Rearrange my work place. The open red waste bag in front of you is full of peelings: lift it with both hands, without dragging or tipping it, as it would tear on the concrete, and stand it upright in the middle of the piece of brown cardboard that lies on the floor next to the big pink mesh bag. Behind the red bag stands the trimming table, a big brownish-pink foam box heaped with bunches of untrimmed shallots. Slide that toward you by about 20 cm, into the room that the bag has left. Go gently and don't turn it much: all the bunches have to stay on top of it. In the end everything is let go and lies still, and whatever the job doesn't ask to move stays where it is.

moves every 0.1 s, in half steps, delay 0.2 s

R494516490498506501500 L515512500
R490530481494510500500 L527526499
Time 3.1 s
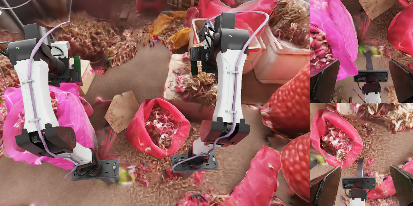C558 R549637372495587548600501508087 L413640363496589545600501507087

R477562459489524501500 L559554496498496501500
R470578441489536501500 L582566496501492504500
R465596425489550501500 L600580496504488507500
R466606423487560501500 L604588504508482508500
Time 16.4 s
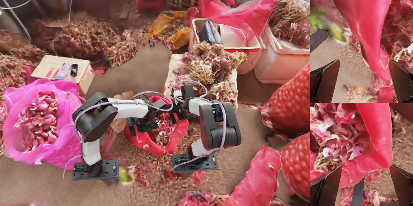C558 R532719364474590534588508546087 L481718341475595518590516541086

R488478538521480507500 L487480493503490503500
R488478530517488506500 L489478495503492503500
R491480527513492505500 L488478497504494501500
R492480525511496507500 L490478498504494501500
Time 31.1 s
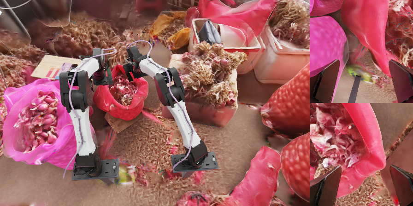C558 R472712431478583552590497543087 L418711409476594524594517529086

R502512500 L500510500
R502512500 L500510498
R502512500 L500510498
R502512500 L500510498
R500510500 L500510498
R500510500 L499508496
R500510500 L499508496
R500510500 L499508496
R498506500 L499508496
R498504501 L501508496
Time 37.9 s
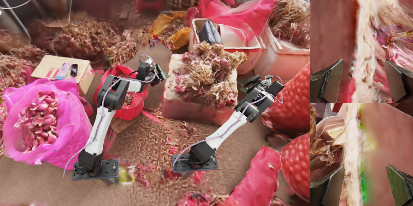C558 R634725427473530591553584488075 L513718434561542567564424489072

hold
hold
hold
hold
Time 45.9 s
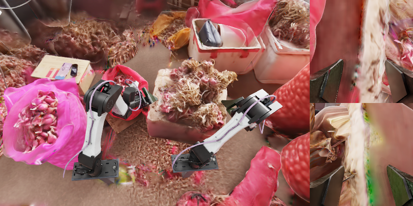C558 R602725388477530593555582487076 L494726396561543567565425490073

R264458391483462632500 L604468291464580462500
R263456395485464634500 L601466296464578464500
R265456400484466636500 L603466305464578464500
R265454401484466638500 L601466313464576464500
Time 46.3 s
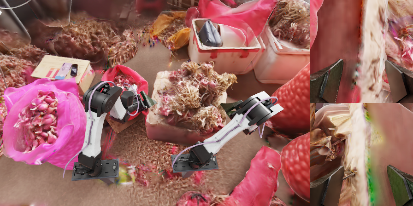C558 R600725384478530593557581487077 L492726390562543566564424489073

R269454411484466638500 L605466322466576465500
R270454415483468640500 L606466327466576465500
R301466431485472618500 L597466368475562469500
R334476448489476594500 L588468405486548476500
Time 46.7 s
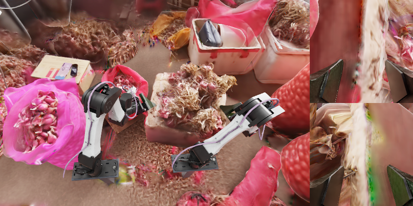C558 R599725381477530593559580488077 L491726387562543565564424489073

R367482462492480572500 L577468441492534482500
R401488475496484548500 L562468474501520486500
R429492478496490534500 L550476490502512492500
R459496483495496521500 L536484505502502499500
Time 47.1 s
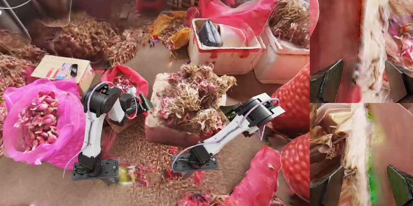C558 R599725380478530593560579488077 L491726387562543566564424489073

R470494480495496521500 L534468503503504497500
R483492479497494522500 L533448498503508495500
R501480473494494523500 L532420496504510493500
R522468470497496522500 L530396495504510491500
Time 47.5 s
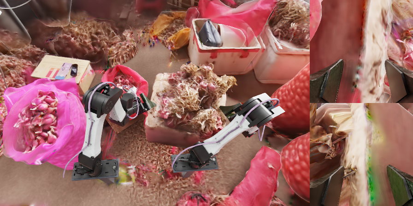C558 R599726380477530593559580488076 L491727388558545567567426492073

R537432466498496516500 L521370497507512489500
R555402462500498508500 L513360497507512487500
R547376462 L485358492505510489500
R528360462 L450384487
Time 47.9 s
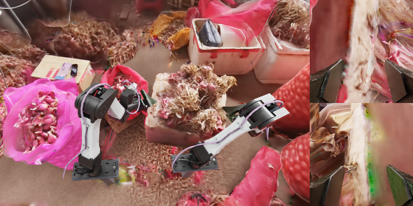C558 R604721377472530591549586487075 L494712389562541567564424487072

R505374462 L431418480491500504500
R500390467 L425440477488498507500
R499416471 L441468473488500507500
R500430475 L453484474488502507500
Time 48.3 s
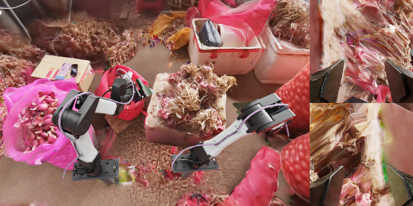C558 R609703373471530591550586488075 L488690388565537567560422484072

R501446482 L468498480492502508500
R503456486504502493500 L477502484494502507500
R509460490504502491500 L482500489499500506500
R511462490505502489500 L483494496
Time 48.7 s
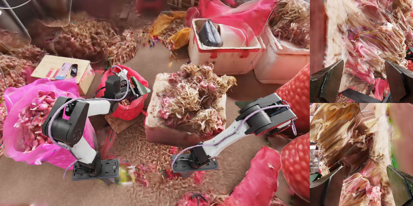C558 R608700371469530590547587487075 L485690386565541564561422487072

R511464490505502489500 L482492498
R513464491505502489500 L482490498
R512470495505502489500 L484492498
R507480498504500493500 L490498498
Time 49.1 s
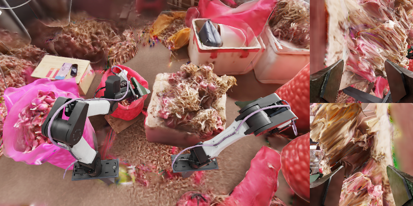C558 R608697370471530591549586487075 L484689386564541565562423487072

R502494500 L495506497
L497508495
L497508497
L499506498
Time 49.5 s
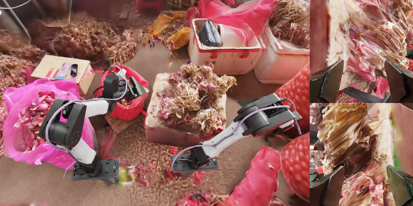C558 R609695370471529591551585489075 L483688386564541565563423486072

L499506498
L499506496
L499504498
hold
hold
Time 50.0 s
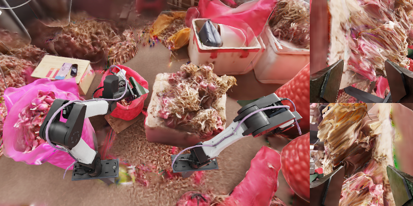C558 R609695370471529591551585489075 L483689385564542565563423487072

hold
hold
hold
hold
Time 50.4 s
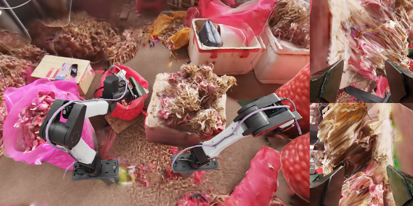C558 R609695370471529591551585489075 L483689385564542565563423487072

hold
hold
hold
hold
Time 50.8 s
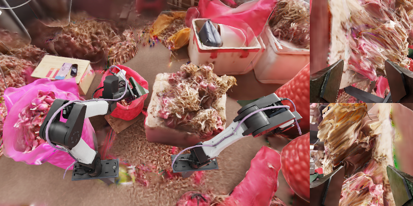C558 R609695370471529591551585489075 L483689385564542565563423487072

hold
hold
hold
hold
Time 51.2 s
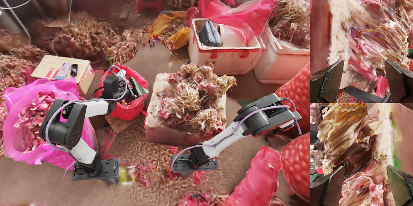C558 R609695370471529591551585489075 L483689385564542565563423487072

done
